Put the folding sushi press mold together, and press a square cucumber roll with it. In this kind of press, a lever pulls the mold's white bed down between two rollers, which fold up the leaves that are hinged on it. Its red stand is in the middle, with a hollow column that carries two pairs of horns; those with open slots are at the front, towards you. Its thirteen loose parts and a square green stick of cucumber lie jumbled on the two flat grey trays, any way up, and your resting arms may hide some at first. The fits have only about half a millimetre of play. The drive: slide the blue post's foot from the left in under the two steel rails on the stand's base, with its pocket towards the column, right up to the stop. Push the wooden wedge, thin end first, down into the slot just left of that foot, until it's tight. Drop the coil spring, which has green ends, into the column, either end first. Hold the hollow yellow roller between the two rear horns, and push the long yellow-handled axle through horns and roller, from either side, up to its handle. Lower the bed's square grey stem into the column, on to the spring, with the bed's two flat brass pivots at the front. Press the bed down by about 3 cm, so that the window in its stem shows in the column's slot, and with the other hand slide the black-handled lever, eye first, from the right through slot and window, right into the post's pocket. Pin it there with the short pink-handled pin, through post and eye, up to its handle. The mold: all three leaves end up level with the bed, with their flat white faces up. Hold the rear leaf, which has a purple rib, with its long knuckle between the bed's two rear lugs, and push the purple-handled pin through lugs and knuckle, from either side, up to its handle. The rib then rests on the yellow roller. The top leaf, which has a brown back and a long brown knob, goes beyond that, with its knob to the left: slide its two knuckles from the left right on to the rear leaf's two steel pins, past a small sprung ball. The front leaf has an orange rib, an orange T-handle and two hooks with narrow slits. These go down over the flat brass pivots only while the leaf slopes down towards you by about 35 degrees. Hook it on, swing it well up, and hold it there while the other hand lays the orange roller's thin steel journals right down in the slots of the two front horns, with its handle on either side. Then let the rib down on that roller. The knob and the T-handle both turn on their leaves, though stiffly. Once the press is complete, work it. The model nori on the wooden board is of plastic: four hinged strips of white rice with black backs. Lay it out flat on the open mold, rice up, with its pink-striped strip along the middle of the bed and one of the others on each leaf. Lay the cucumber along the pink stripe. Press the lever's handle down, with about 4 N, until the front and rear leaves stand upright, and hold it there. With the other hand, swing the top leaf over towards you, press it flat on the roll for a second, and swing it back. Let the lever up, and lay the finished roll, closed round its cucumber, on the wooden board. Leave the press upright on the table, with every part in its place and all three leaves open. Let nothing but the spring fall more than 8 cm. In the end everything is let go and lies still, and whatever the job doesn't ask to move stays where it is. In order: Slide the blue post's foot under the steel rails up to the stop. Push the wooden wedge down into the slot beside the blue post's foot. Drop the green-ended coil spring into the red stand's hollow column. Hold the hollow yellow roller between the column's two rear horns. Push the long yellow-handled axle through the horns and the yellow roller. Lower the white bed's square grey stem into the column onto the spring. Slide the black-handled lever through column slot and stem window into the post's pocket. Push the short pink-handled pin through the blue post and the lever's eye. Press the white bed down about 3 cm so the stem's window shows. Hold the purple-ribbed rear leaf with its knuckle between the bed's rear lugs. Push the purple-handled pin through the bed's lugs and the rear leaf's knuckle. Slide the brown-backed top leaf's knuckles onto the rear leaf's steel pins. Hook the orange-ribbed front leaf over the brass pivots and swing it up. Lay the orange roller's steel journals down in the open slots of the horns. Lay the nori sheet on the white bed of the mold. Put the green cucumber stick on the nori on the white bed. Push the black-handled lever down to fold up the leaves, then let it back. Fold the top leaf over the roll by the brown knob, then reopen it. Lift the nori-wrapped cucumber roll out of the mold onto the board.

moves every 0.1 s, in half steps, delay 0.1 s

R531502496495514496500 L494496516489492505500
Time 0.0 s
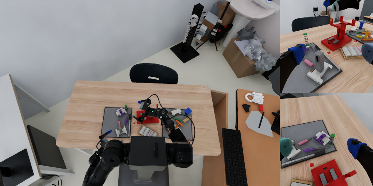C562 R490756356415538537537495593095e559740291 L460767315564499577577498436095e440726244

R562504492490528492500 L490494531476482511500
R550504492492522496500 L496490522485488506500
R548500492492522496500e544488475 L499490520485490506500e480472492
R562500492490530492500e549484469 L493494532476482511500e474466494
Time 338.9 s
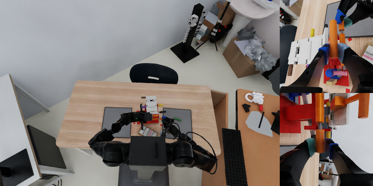C562 R536772345446524581498404527014e585726269 L517758344579555528503541409012e437733293

R501496519
R500500517501498502490
R500500517
R501502516
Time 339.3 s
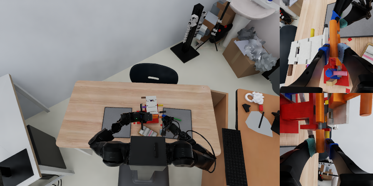C562 R536772348445523580498404527014e584728270 L517758344579555528503541409012e437733293

R501502512
R500502507
hold
hold
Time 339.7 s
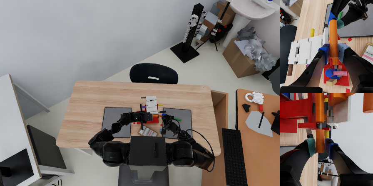C562 R536772350446523581499404526014e584728271 L517758344579555528503541409012e437733293

hold
R499500503
R501500504502500499490
hold
hold
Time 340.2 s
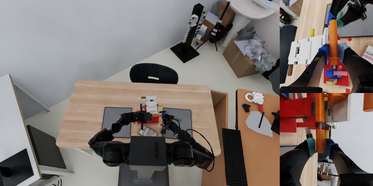C562 R536772350446523581499403526014e583729272 L517758344579555528503541409012e437733293

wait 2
R496500498
R495502496
R495502496
R498502497
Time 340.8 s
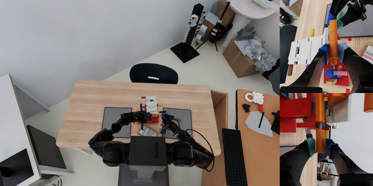C562 R536772350446523581498403526014e583729272 L517758344579555528503541409012e437733293

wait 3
R499504498
R500510500
R500514500
R500518500
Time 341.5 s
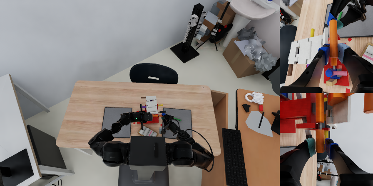C562 R536772350446521581499403524014e583729272 L517758344579555528503541409012e437733293

R499518498
R499520496
R499520496
R501518494495500496490
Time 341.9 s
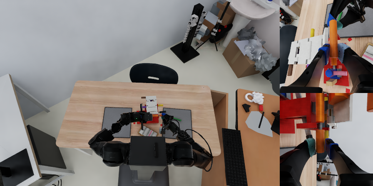C562 R536773351446519582501403523014e582730272 L517758344579555528503541409012e437733293

R500518493495500496490
R500516493495498496490
R499516496495498496490
R499516496494500495490
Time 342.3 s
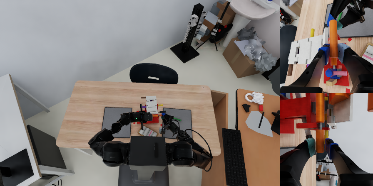C562 R536773351446518582501402522014e582730272 L517758344579555528503541409012e437733293

R501516494495500496490
R501516494493500497490
R499516496493500497490
R499516496493500497490
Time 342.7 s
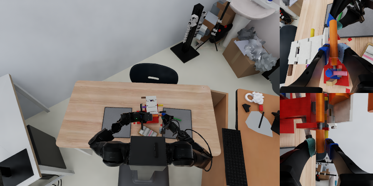C562 R536773351446518582500402521014e582730272 L517758344579555528503541409012e437733293

R501516494493500497490
R501516494493500497490
R499516496493500497490
R501506494495502496490
R503498493499504496490
R503496493498504494490
R503496493498504494490
R502494496
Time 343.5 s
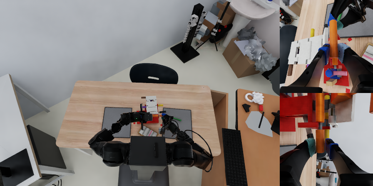C562 R536773351449521584498403523014e582730272 L517758344579555528503541409012e437733293

R502496496
R501496497
R501498497
hold
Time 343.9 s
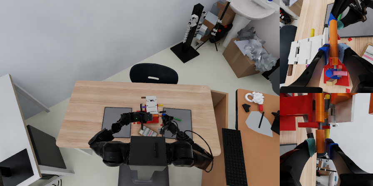C562 R536773350450521584498403523014e582730271 L517758344579555528503541409012e437733293

hold
hold
hold
hold
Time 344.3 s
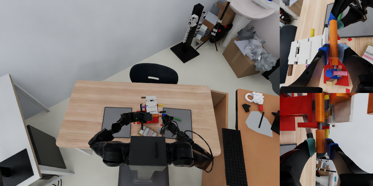C562 R536773350450521584498403523014e582730271 L517758344579555528503541409012e437733293

R498498501
R496496501501500502490
R496496501
R497498502
R497498502
R498498501
R498498501
R497498502
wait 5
R498502501
R498508501
R498512501
R497512502
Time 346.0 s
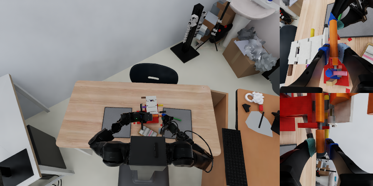C562 R536773350450520584498403522014e582730271 L517758344579555528503541409012e437733293

R498512501
R498510501
R498506501
R497504499
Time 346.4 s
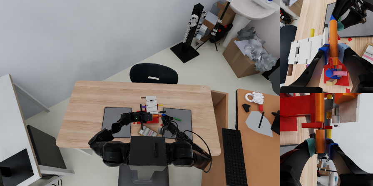C562 R536775350450520584499403522014e581731271 L517758344579555528503541409012e437733293

hold
hold
hold
hold
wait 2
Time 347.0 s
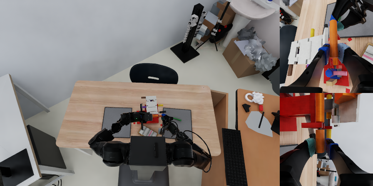C562 R536775350450520584499402522014e581731271 L517758344579555528503541409012e437733293

R498502501500500500514
R500500500500500500512
R508496487500502500509
R526490478
R527490458500498500500
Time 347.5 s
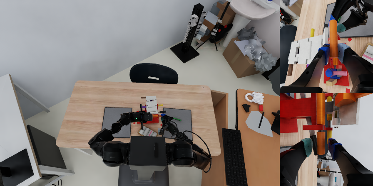C562 R536775349449520584498403522024e581731271 L517758344579555528503541409012e437733293

R525488449500494500500
R507494447497486499500
R493498454497482499500e510484476
R487496463497484499500e503490479
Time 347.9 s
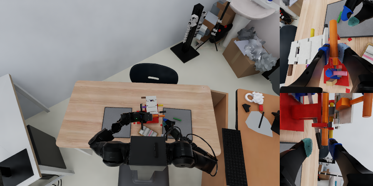C562 R537774339443521579496403523024e585726267 L517758344579555528503541409012e437733293

R497496478497492499500
R495496482498492501500
R499498484499492498500
R498498482499492498500
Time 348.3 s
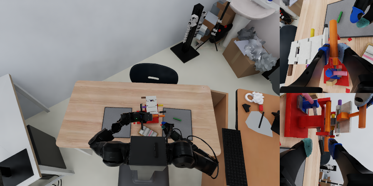C562 R535774334437523574495403525024e586725264 L517758344579555528503541409012e437733293

R499496484500492500500
R499498484500492500500e498498487
R499498484500494500500e497500485
R500498490500496500500
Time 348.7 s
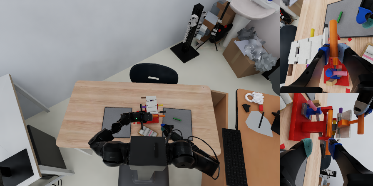C562 R534774330432524569492404525024e586724264 L517758344579555528503541409012e437733293

R497498492
R502496499
R504496499
R504498499
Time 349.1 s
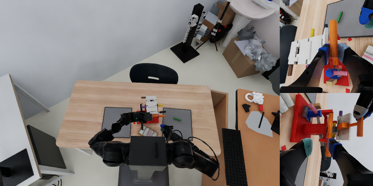C562 R533774329430524568492404525024e586724263 L517758344579555528503541409012e437733293

R504498499
R506498501
R504498502
R503498501
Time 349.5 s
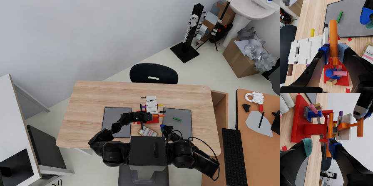C562 R533774329431524568492404526024e586724262 L517758344579555528503541409012e437733293

hold
hold
hold
L500506493507502503490
L499510488512502504490
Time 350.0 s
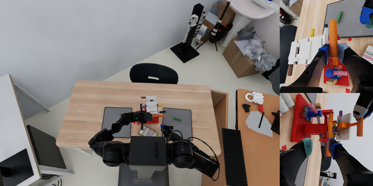C562 R533774329431524568492404525024e586724262 L517758344579555528503542410012e437733293

L500514483521502503490
L501522477526502502490e478488486
L500528476530502501490e480490482
L502532474531504503490
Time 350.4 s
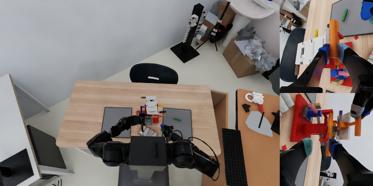C562 R533774329431524568492404525024e586724262 L517759343578550538502558419012e435733290

L498536479531502503490
L498538482527500504490
L498534487517500503490
L499526491514500503490
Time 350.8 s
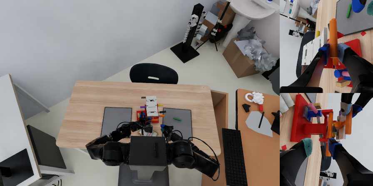C562 R533774329431524568492404525024e586724262 L517764340578541548500576435012e433733286

L500522493516500501490
L499522496516500501490
L499520496513500501490
L499518496513500501490
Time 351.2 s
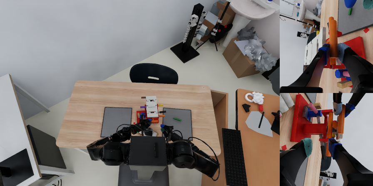C562 R533774329431524568492404525024e586724262 L517768339578535552500583445012e434734285

L501518497513500501490
L501516497508500502490
L501512497503500501514
L501506497500500500512
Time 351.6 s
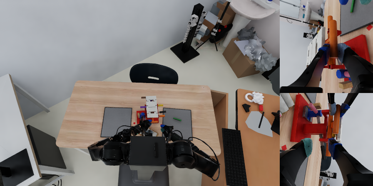C562 R533774329431524568492404525024e586724262 L517770339577531555499588452013e435735284

L501504497497500499509
L502500496
L502500496
L502500496
L502500496
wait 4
R498508501486504507500 L486492490
R494514502474510515500 L472484483
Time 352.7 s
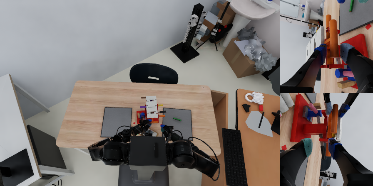C562 R533774329431524568493404527024e586724262 L517770339577531555499588452023e435734283

R488518496471510518500 L452484482495502496500
R484520491471508518500 L442484486490506490500
R484524487469506519500 L436492502484510487500
R485526489468506517500 L437496514478512486500
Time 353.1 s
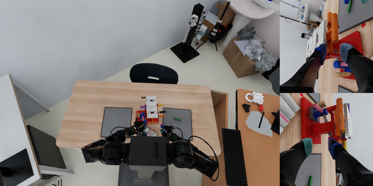C562 R532778328433531568506411546024e585725262 L508767335581530550503584446023e428729281

R486526490468506517500 L434502521477512487500
R486524490469508519500 L436498527478512486500
R486524490468508517540 L459500521488506493500
R485524489468508517540 L480500516
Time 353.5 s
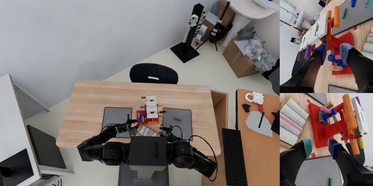C562 R530782326433537564519425564031e584726262 L497767337589527537506573432023e425724283

R486522490469508519540 L496500505
R484522491469506519522 L498498504
R485522493469506519510 L498498504
R485522493469508519500 L498498504
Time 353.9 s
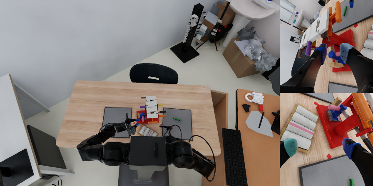C562 R528787324431543559532445577078e582728262 L496767338589528537506573432023e424724283

R486524490470508516500 L498498504
R486524490470508516500
R487524492468508517500
R487524492468508517500
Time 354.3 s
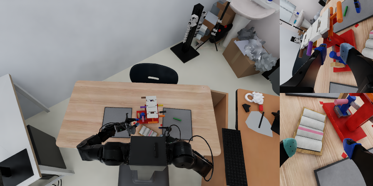C562 R526791322429546553542467585079e580730263 L496767338589528537506573432023e424724284

R487522495470508516500
R487522495468508517500
R486518500479506512500
R486514505490504507500
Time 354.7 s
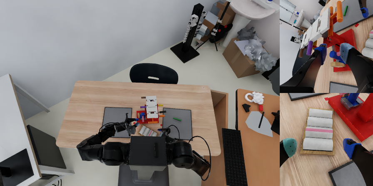C562 R524795321427549547549491586079e578733264 L496767338588528538506573432023e424723284

R485512506493502505500
R485512503493500505500
R485510503493500505500
R485510503492502506500
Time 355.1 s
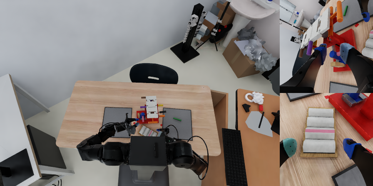C562 R522797322426550546551496586079e575735265 L496767338588528538506573432023e424723284

R487508502495502503500
R491504501
R494502499
R494502499
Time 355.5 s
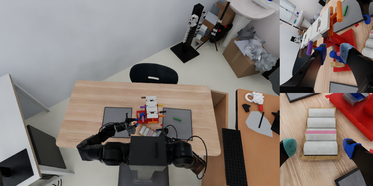C562 R521798322426550545552499585079e574736265 L496767338588528538506573432023e424723284

R494500499
R494500499
hold
hold
hold
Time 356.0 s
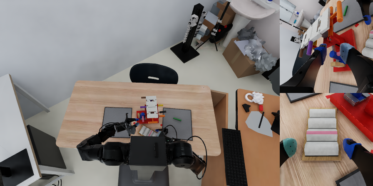C562 R520798322426549545552500586079e574736266 L496767338588528538506573432023e424723284

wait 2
R485510510
R472518519500498500500
R469516521
R478514517
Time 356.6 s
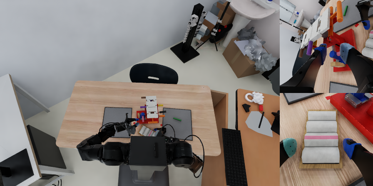C562 R516800324425549545552500586079e571738268 L496767338588528538506573432023e424723284

R485512510
R487510506
R495506503500500500460
R498502501501500502460
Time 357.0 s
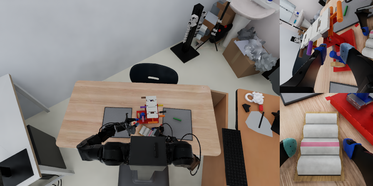C562 R513802326425549545551500586072e568740270 L496767338588528538506573432023e424723284

R500500500500500500460
R500500500500500500460
R500500500500500500460
R500500500500500500460
